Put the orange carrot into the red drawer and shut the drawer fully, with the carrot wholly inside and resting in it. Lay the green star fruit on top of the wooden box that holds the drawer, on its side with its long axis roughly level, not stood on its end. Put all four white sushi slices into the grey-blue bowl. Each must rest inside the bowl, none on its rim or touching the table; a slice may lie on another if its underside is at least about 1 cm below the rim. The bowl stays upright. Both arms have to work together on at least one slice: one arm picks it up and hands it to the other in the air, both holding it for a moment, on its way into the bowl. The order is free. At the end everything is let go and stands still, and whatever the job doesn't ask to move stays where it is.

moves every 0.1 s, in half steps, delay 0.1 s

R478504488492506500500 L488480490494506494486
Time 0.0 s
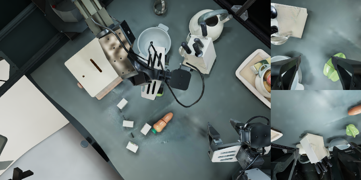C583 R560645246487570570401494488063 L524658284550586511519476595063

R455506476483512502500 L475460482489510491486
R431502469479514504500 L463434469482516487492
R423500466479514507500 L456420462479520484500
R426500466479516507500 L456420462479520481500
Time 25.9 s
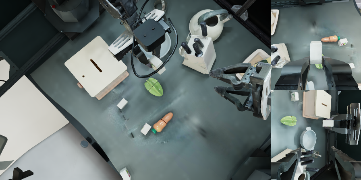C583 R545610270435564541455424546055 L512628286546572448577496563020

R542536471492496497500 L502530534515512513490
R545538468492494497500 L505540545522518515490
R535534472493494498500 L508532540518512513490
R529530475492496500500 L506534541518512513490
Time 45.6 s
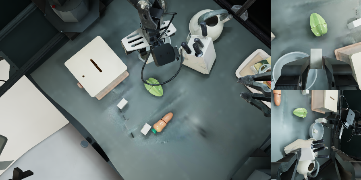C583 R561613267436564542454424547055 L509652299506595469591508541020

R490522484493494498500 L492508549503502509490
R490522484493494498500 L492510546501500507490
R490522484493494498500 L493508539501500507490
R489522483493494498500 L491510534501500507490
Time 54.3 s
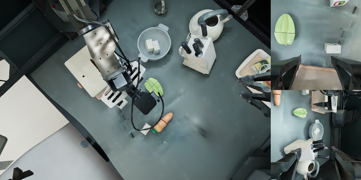C583 R560613267436564542454424547055 L492662270512599489566501575062

R490522484493494498500 L497504503
R489520486493494498500 L499504501
R489520486493494498500 L499504501
R489520486493494501500
R489520486493496501500
R489522483492494500500
R490522484493494498500
R490524484493494498500
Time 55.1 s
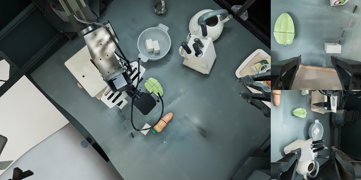C583 R560613267436564542455424547055 L492663271511599489566501575062

R490522484493494498500
R490522484493494498500
R490522484493494498500
R490522484493494498500 L489506486
R490522484493494498500 L477510467
R490522484493494498500 L466518450497500497500
R490522484493494498500 L460524444
R490520487493496498500 L477536458
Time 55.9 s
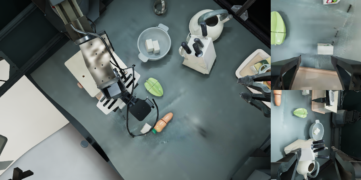C583 R561613267436564542454424547055 L487666265511599489565501576062

R489520486494494500500 L496542476
R490518487494494500500 L509538489
R490518487494494500500 L510532496
R490518487494496500500 L510520499500500497460
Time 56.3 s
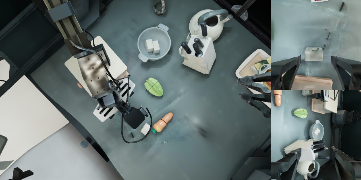C583 R560613267436565541454424547055 L485672261512599488567501575062

R492518488494496500500 L507508502500500497460
R492518488494496500500 L506502506501500499460
R492518488494496500500 L504502504500500500465
R492518488494496500500 L506502506500500500465
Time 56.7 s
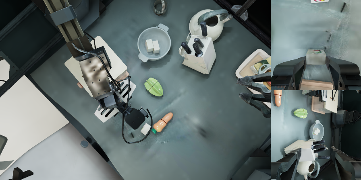C583 R560614267436564541454424547055 L485674260513599488567500575036

R492518488494496500500 L504502504500500500465
R492518488494496500500 L504476504
R492518488494496500500 L501452507
R492518488494496500500 L534428518497486497490
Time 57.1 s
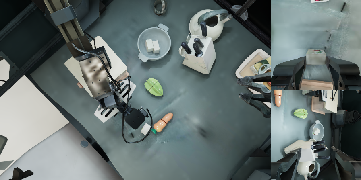C583 R560614267436564541454424547055 L485673261512599490566500575036

R492518488494496500500 L567408521492476491490
R492518488494496500500 L587420533490468490490
R492516488496496498500 L588436540490466490490
R493516490496496498500 L574450534490472490490
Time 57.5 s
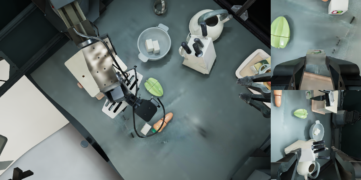C583 R560614267435564541455424547055 L494663265516598490556499583036

R492518488494496500500 L570456541490472490490
R492516488494496500500 L570458547490470490490
R492516488494496500500 L564464547492472491490
R492518488494496500500 L560474557493472490490
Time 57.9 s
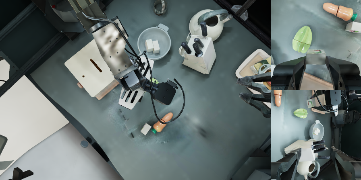C583 R560614267436564541454424547055 L505658272522597489540501591036

R490518487493494498500 L557478565493470490490
R492516488494494500500 L550480561495474491490
R492518488494494500500 L549482566495472491490
R493516490494496500500 L548486570495472491490
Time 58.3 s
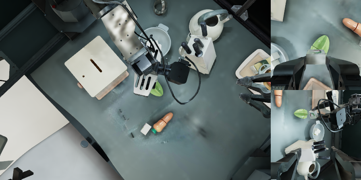C583 R560614267435565541454425547055 L514656281527596491525502597036

R492516491496496498500 L547486566493474490490
R493518490496496498500 L541488574493472490490
R493516490494496500500 L536488579493470490490
R492516488494496500500 L529488571495474491490
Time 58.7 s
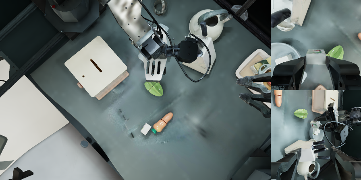C583 R560614267435564541454424547055 L521655292533594492508505600036

R492516488494496500500 L520488575495472491490
R493516490494496500500 L510488577495474491490
R493516490494496500500 L507488577496474493490
R493516490494496500500 L506490555497484494490
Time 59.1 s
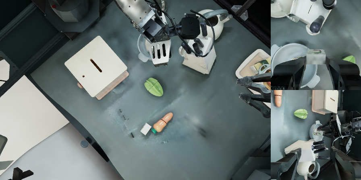C583 R560614267435564541454424547055 L524654303538593495492508599036

R493518490494496500500 L503496544499486496490
R493516490494496500500 L500498541497488494490
R495512491 L499498542499488496490
R493514490 L502496540499488496490
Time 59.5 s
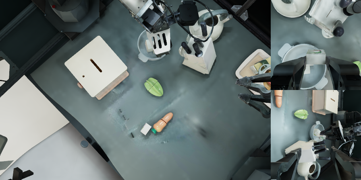C583 R560614267435565540454425547055 L524654310540592497484510598036

R495512491 L499498534500490497490
R495512491 L499498523500494497490
R495510491 L500504517
R495512491 L501508516
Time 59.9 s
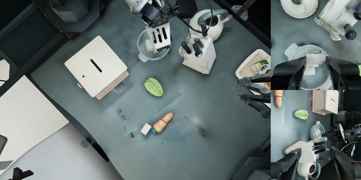C583 R560614267435565540454425547055 L524654314541591499479511597036

R495512491 L501514516
R494510494 L501514516500496497490
R494508494 L498514516
R494508494 L500510514
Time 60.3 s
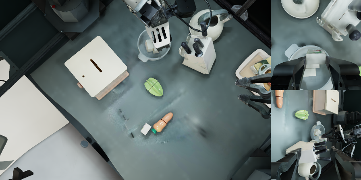C583 R560615266435565540454425548055 L524655314542591498478512597036

R494508494 L500506511
R494506494 L501506513
R494508494 L500506511
R494508494 L500506511
R494508494 L500506511
R494508494 L500506511
R494508494 L500506511
R496504496 L500506511
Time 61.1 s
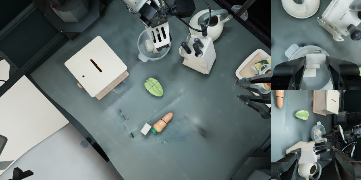C583 R560615266435565539454425548055 L524655315543590498478512597036

R496504496 L500506511
L497506511
L500504511
L500506511
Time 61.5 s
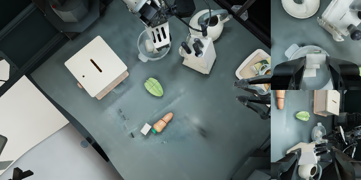C583 R559616266435565538454425548055 L524655315543590498478512597036

L500506511
L500506511
L500506511
L498506510
L500506511
L500506511
L500506511
L500506511
L498506510
L500504508
L498504507
L497504506
L498504504
hold
L500502503
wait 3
L499518501
L497536503
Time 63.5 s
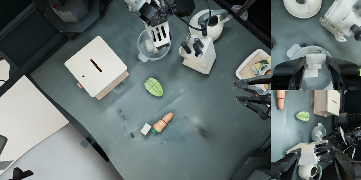C583 R559616266435565538454426548055 L524656316542591499478511597036

L497544503
L497546503
L499538501
L500532500
